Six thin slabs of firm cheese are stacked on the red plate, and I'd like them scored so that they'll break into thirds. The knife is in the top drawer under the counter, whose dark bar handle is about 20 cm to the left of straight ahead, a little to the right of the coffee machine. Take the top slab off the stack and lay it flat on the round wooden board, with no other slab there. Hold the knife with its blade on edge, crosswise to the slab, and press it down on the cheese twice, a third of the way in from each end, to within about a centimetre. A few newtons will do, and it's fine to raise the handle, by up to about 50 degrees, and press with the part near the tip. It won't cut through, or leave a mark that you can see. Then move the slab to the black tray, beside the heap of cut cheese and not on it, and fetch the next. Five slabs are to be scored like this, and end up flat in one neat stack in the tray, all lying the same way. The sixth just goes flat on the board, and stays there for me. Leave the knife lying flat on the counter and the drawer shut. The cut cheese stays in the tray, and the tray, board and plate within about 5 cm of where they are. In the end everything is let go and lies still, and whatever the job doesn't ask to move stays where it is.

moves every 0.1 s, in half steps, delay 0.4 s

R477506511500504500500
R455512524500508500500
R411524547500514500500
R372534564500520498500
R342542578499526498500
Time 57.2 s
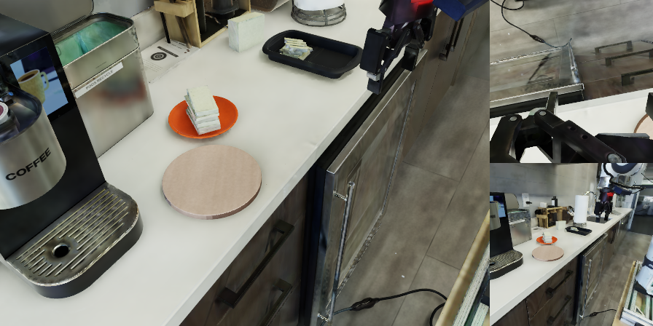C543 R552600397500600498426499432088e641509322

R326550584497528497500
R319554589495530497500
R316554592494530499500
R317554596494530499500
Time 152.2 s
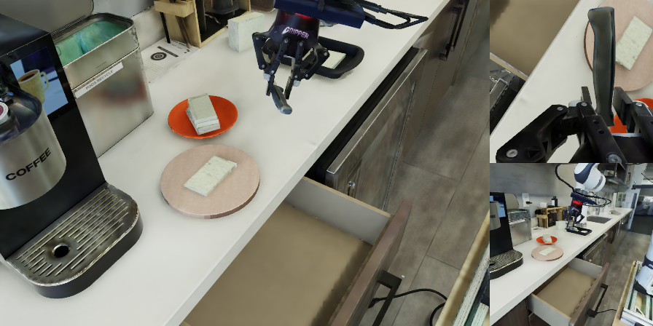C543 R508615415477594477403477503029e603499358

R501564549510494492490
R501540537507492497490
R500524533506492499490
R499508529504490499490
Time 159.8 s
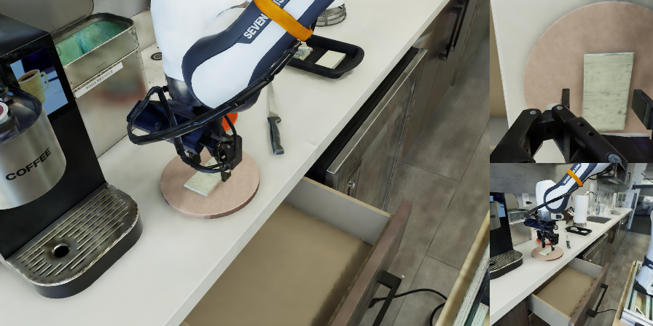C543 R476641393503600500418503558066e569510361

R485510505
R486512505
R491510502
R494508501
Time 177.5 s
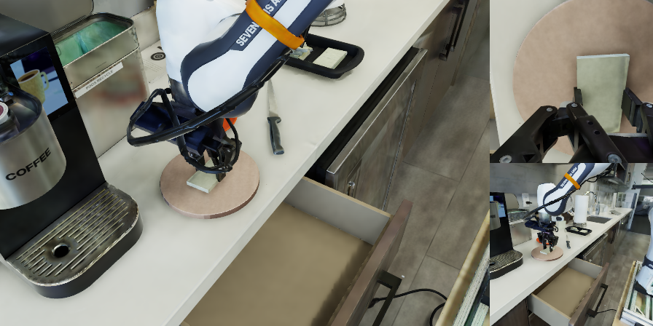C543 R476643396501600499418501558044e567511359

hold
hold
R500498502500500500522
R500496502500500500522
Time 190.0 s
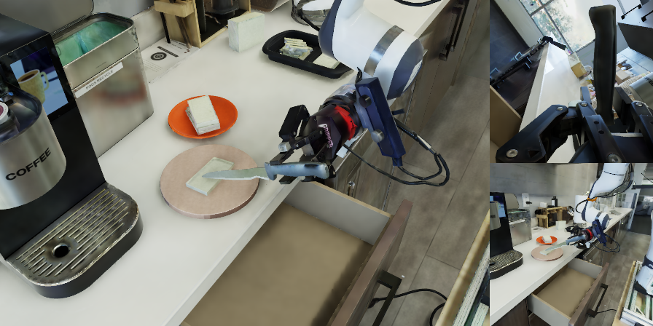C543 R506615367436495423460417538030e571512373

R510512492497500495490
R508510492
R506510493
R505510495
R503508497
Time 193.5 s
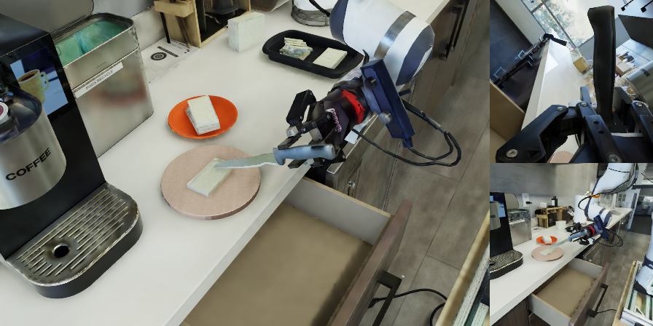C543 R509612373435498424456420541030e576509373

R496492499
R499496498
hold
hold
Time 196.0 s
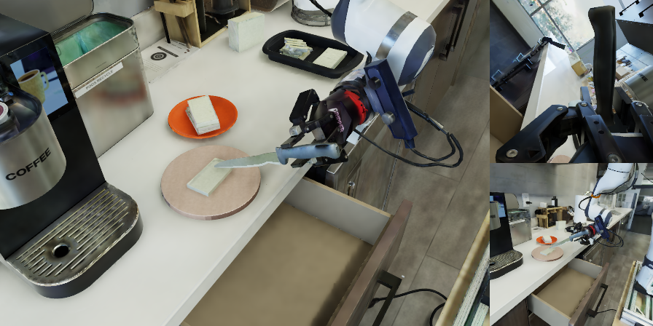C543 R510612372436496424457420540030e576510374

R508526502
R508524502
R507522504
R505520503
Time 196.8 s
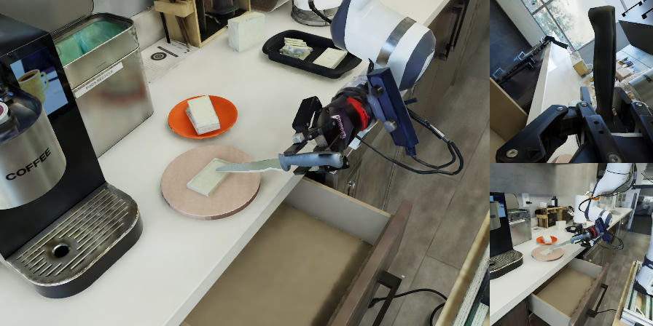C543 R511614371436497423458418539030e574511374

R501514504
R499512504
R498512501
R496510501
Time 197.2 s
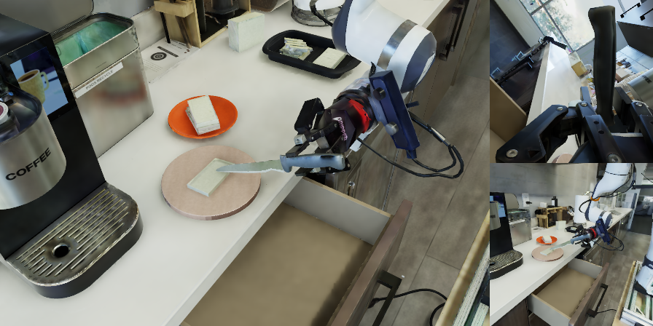C543 R512615371435496424459417539030e573512375

R496510501
R496508501
R496508501
R496508501
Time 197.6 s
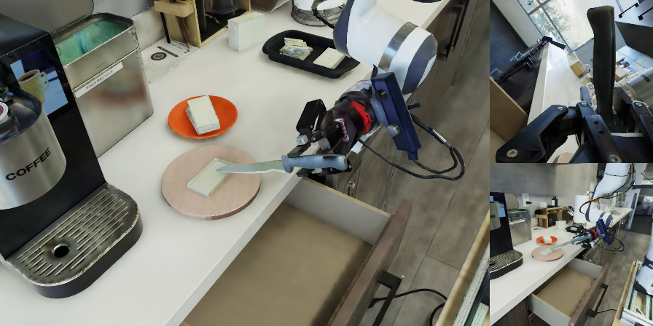C543 R513616371435495424460418540030e573512376

R496508501
R496508501
R496508501
R496508501
R488486507
R481464512
R473432518
R468400523
R484366525510502492490
R504336526517502490490
R512348544532504477490
R514370561545508465490
R509404574553512457490
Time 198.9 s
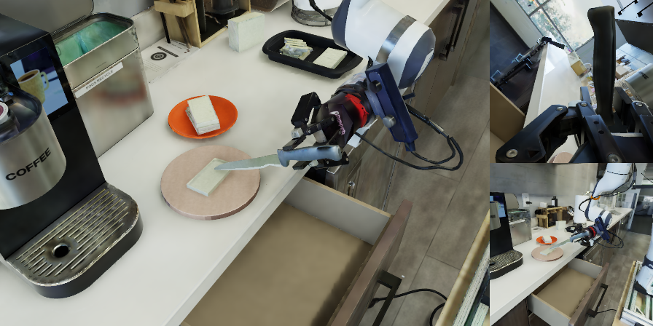C543 R510612373435496424456420541030e577510374

R503430581556512454490
R498458586559512452490
R493480591560510448490
R490502596560510446490
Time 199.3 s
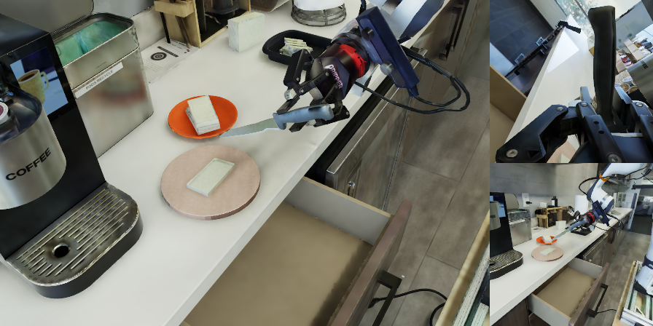C543 R510600382436519425442424530030e599501366

R487518598560510446490
R484534601560510446490
R483546605558508446490
R486562612559508444490
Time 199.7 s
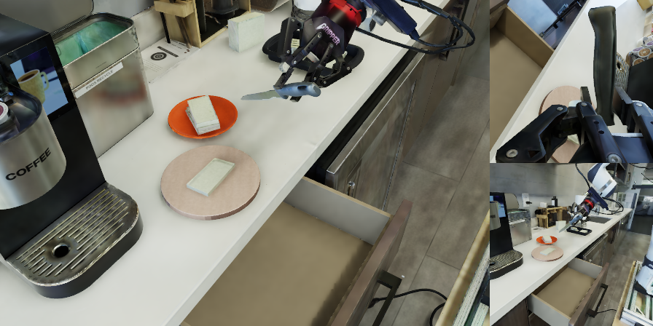C543 R510599395444556439423438513030e615499358

R486572618559508444490
R487586622559508444490
R490594627558508446490
R489592606544506461490
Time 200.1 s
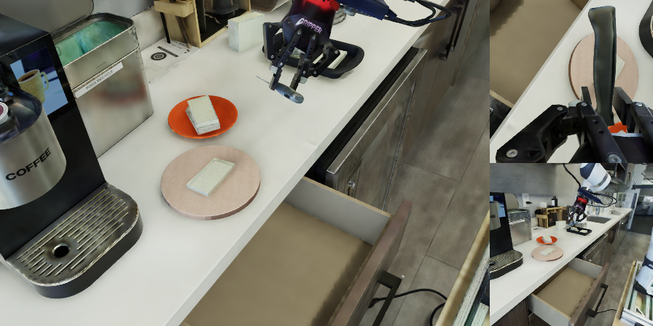C543 R509608408464585462407462502030e609499357

R486586583533504475490
R487570556521502489490
R486554540515500497490
R485532529510498502490
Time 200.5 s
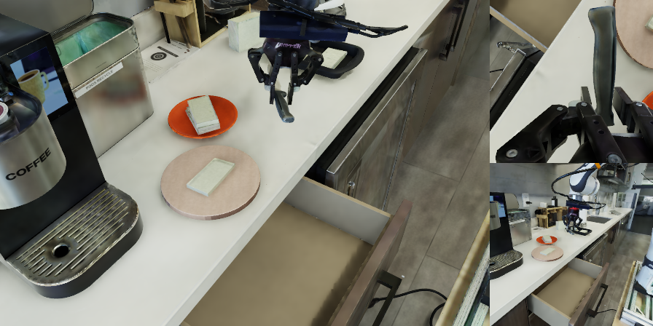C543 R510624423493599488400493500030e595501362

R484514523509498506490
R483498521507498506490
R483490519506498508490
R482486514506498508490
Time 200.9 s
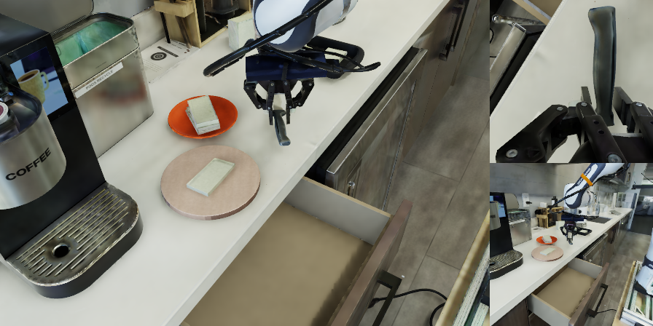C543 R510641429503600497400503502030e582505368

R482486514504498507490
R483488512504498507490
R483496512504498507490
R483496512504498507490
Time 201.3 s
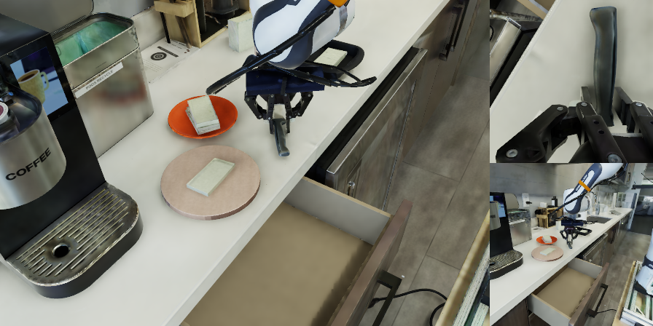C543 R510647430504600498400504502029e578507370

R483496512504498507490
R485496513504498507490
R485496511504498507490
R485496511504498507490
R485496511504498507490
R485496511504498507490
R485496511504498507490
R485496511504498507490
R485496511504498507490
R485496511504498507490
R486496509504498507490
R488496509504498507490
R488496509503498507490
R488496509503498507490
R488496509503498507490
R488496509503498507490
R488494509503498507537
R488494509503498507537
R488492509503498507537
R486488509504498507529
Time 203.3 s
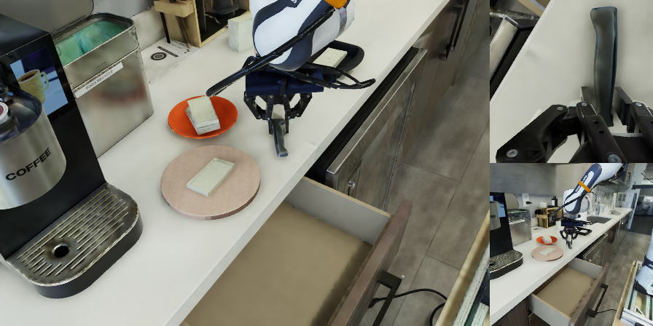C543 R510647430503600498400503502029e577508370

R482466506504498507520
R479444503504498507511
R457416475504508507500
R434390447504516507500
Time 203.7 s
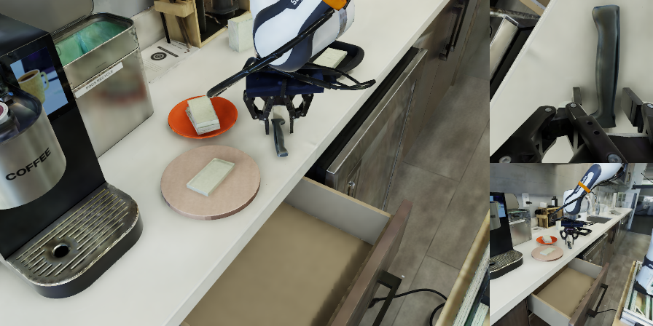C543 R510648430504600498400504502050e577508370

R412390411503530505500
R400398386503542505500
R394420376503550503500
R396440377504556501500
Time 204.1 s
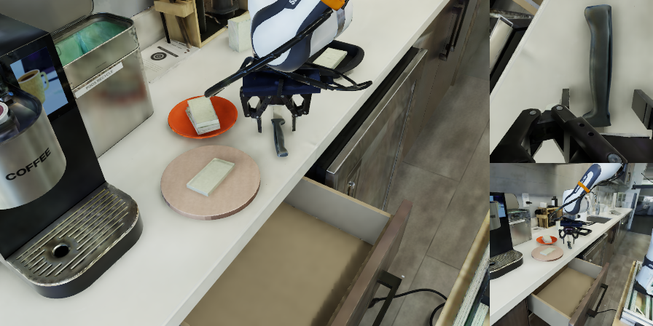C543 R507647430503600499400503505066e577508369

R400452384504558501500
R400460394504558501500
R416464420504546499500
R431466443504536499500
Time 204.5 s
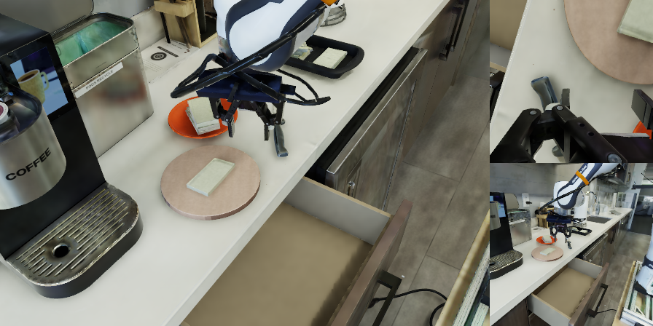C543 R492638412501600498404502527066e577506364

R457466475504522499500
R476464498506510501500
R488462509506504501500
R493460511
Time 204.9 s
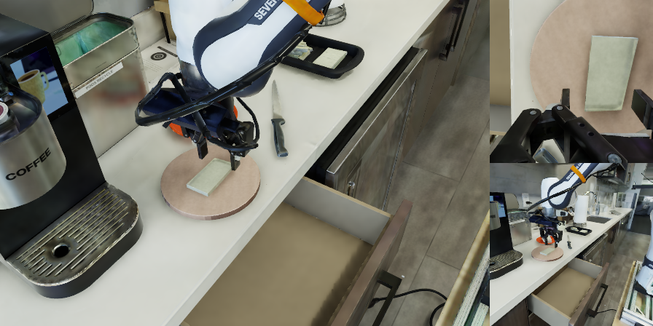C543 R479637395501600498415502552066e573507360

R493460511
R494460509
R496462507
R501470502
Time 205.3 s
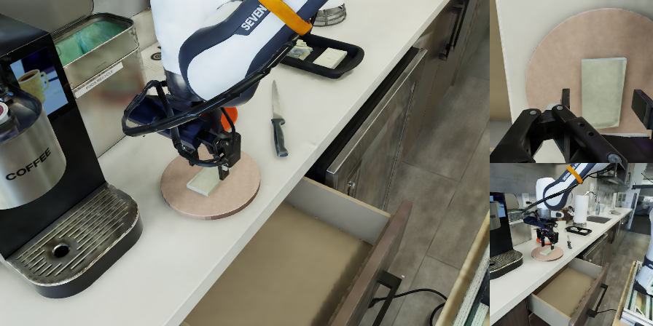C543 R476638392502600498419503559066e571509360

R505480497
R505490495
R505500495
R507506497
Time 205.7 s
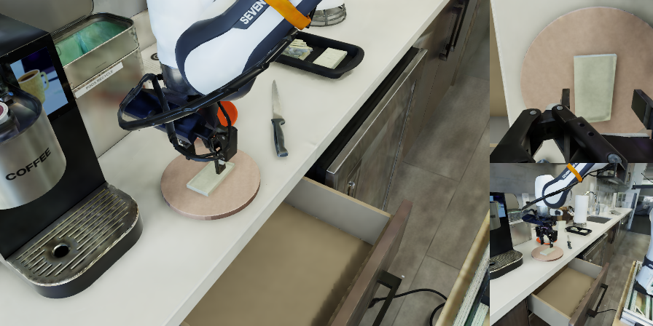C543 R474635393501600500419501559066e571508359

R506508499
R504506501
hold
hold
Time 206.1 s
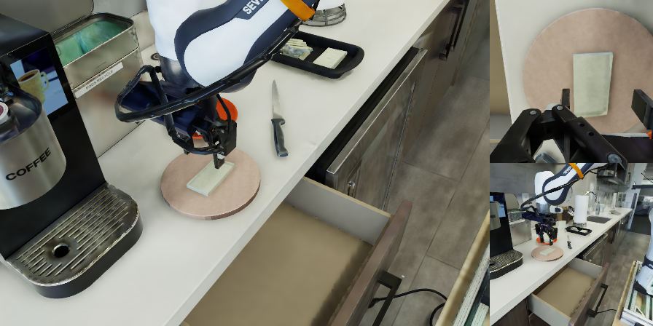C543 R474632393501600500419501558066e573507359

hold
hold
hold
hold
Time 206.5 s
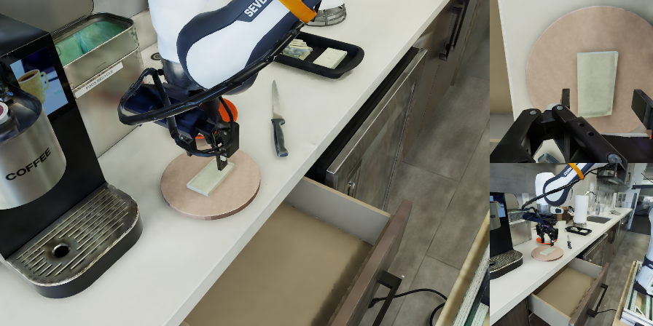C543 R475633393502600500419501559066e573507359

hold
R496520501500498502500
R494542501500496502500
R496554501
R494562501
R493560503
R491554502
R492540500
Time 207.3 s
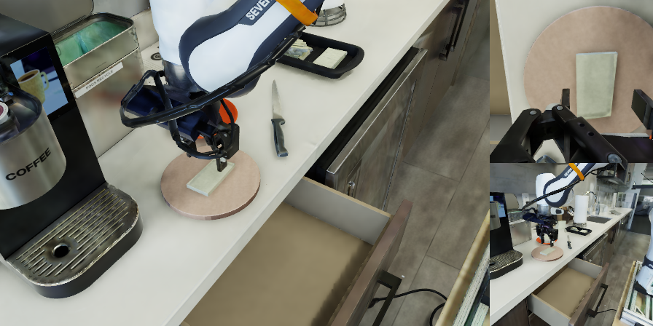C543 R475634393500600500419500558066e572508359

R490526500
R490516500
R490512498
R490510498
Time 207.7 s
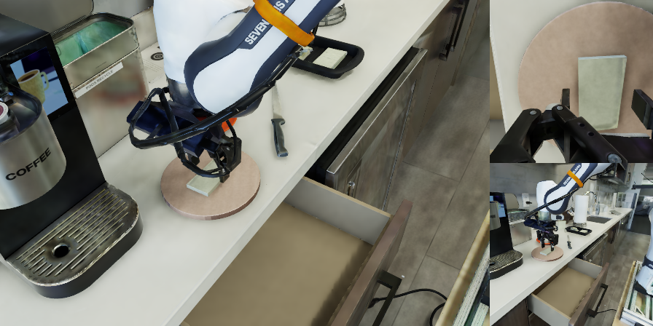C543 R475641393501600501419500558066e569509359

R492510498
R492510498
R492508498
R492506498
R492502500
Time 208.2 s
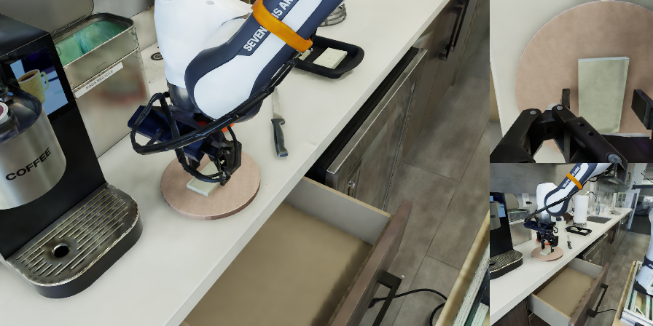C543 R475643393501600501418500558066e568510360

R494500501
hold
hold
hold
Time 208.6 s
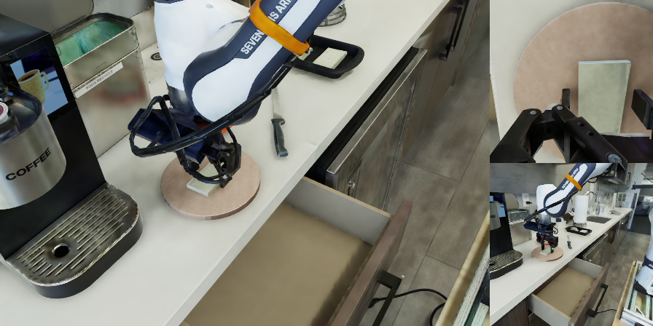C543 R475644393501600500418500557066e567511360

hold
hold
hold
hold
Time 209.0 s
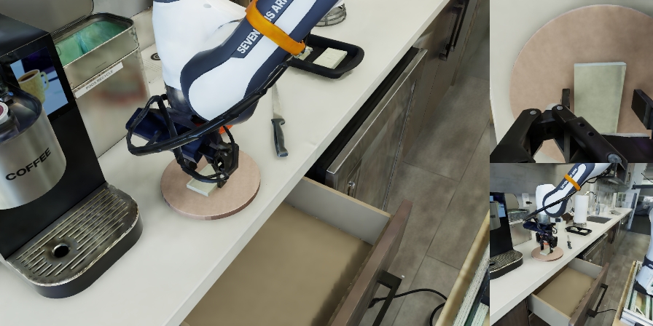C543 R474644393500600500418500557066e567511360

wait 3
R504498499500500498460
R504498499500500498460
R504498499500500498460
R504498499500500498460
R502498500500500500460
R502498500500500500460
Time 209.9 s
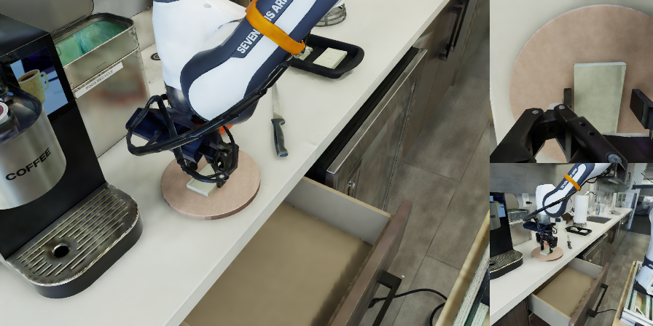C543 R474644393500600500418500557058e567511360

R502498500500500500460
R502498500500500500460
hold
hold
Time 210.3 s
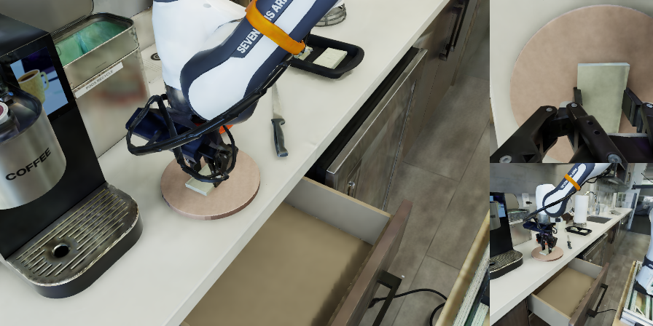C543 R474644393500600500418500557045e567511360

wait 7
R507476506
R510452511
R533428545
R553412578
R580426615
R599448637
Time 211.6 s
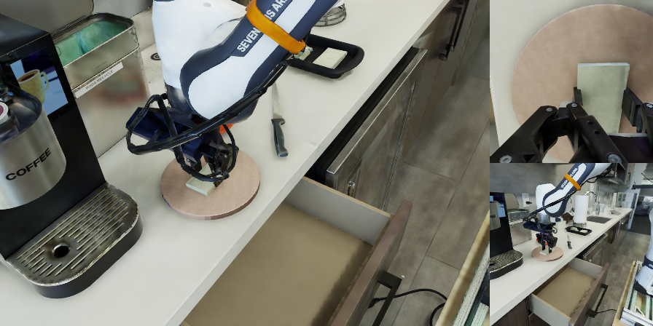C543 R474643393501600500418501557044e568511360

R608476643
R610494641
R605502638
R601504637
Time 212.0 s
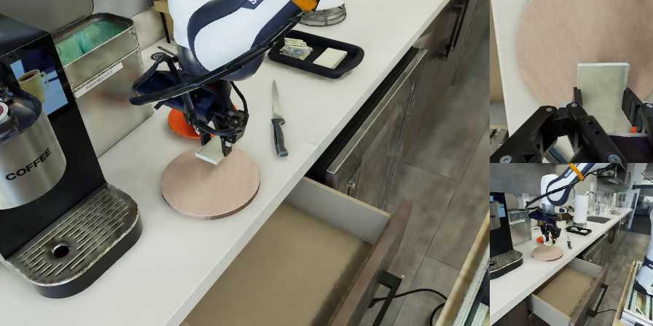C543 R481632405500600499418501558044e575507361

R595502636
R593500637
R590502639
R587502644
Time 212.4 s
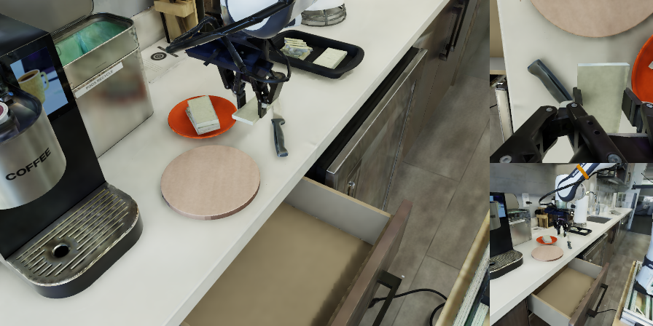C543 R498630427501600499418501558044e581505365

R584504649
R580508655
R580510657
R579512661
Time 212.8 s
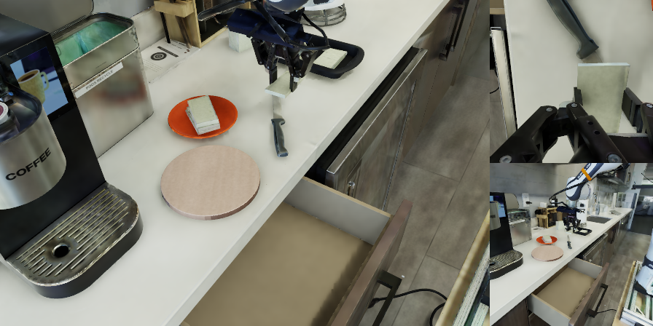C543 R515629448501600499418501558044e584505370

R576520658
R574526655
R555536630
R539544606
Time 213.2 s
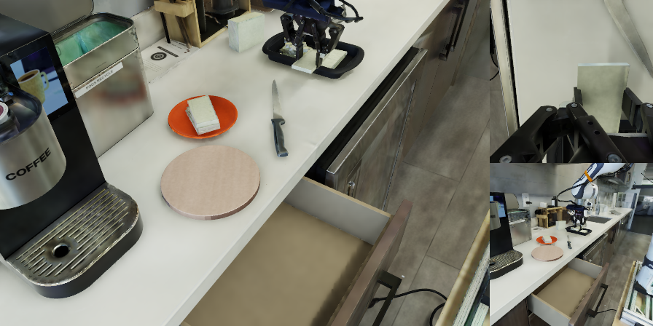C543 R530628468499600499418500558044e584507376

R512538569
R496528544
R486518525
R485510519
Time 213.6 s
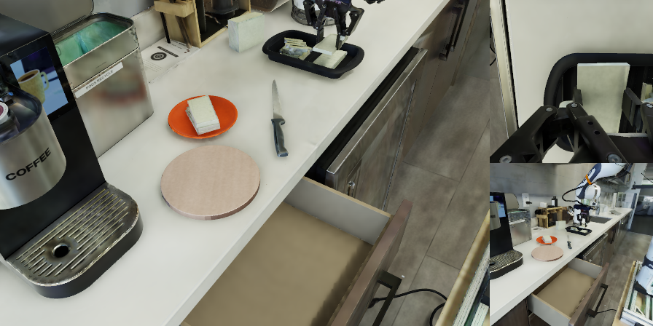C543 R544630487499600499418500558044e581512385

R486506515
R489506514
R489508512
R494508509
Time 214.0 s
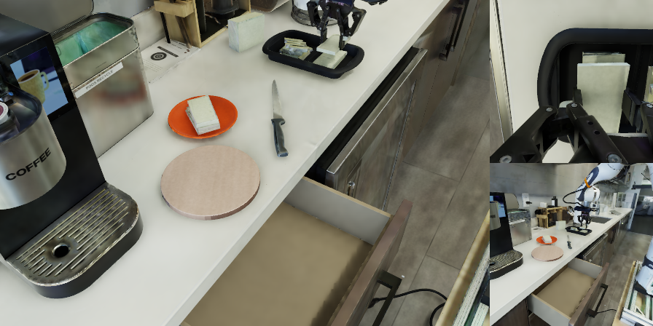C543 R546633492500600499418501558044e579516389

R497506505
R498504501
hold
hold
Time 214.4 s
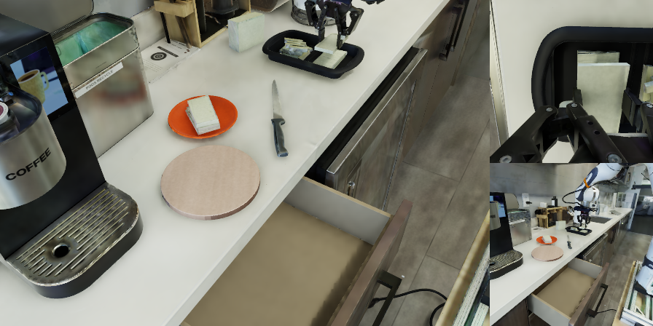C543 R545634494500600500418500557044e578517390

R500496498
R500496498
R500496498
R501498496
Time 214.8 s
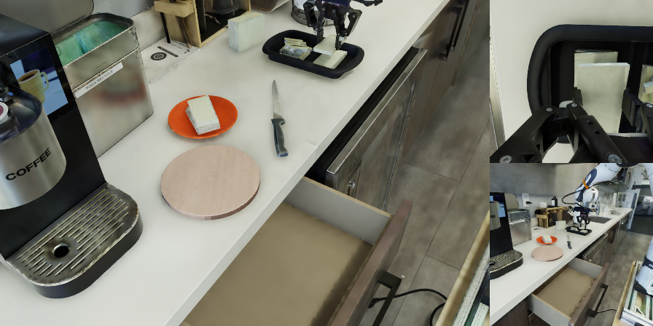C543 R544635495500600500418500557044e577518391

R501498496
R501498496
R503498497
R503512497
R503526497
R503534497
R502540499
R501540502
R501538506
R500530510
R498522510
R497516512
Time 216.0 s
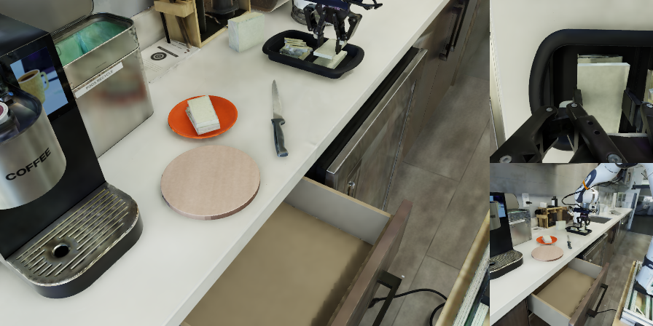C543 R545637493500600498418502557044e577518391

R497514512
R497512512
R497512512
R500512508
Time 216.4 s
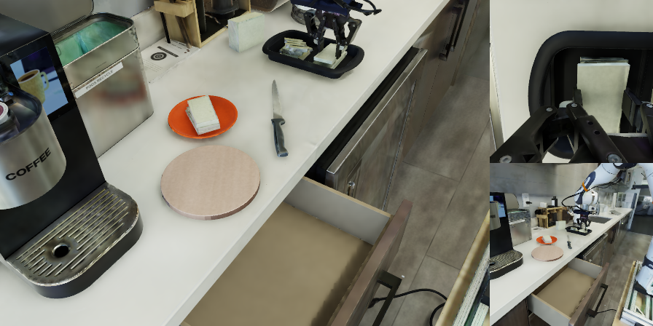C543 R545640493501600497418502557044e576520392

R501510504
R501506502
hold
hold
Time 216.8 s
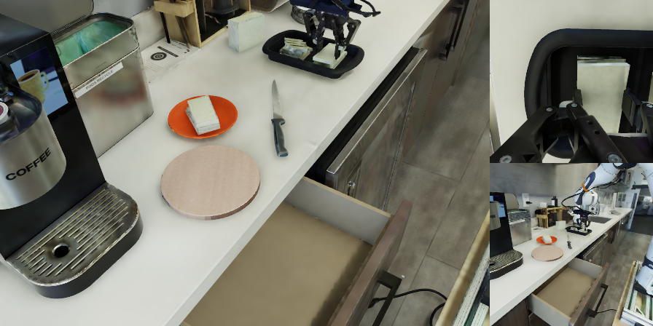C543 R544641494500600499418501557044e576520392

hold
hold
hold
R498496500
